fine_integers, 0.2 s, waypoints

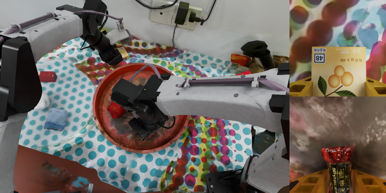R 188 -56 15, -2 -1 -100, 53 -85 0, 26. L 495 30 23, 17 -45 -88, -93 -36 1, 45. Camera 44 3 563, 43 -11 -90, -11 -99 6
18750,-5616,1497,30138,8585,-374,2556,49503,3014,2312,23040,-15741,5831,4494

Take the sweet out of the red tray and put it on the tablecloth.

18860,-5459,1698,30191,8603,-223,2258,49594,3003,2531,23042,-15744,5922,4076
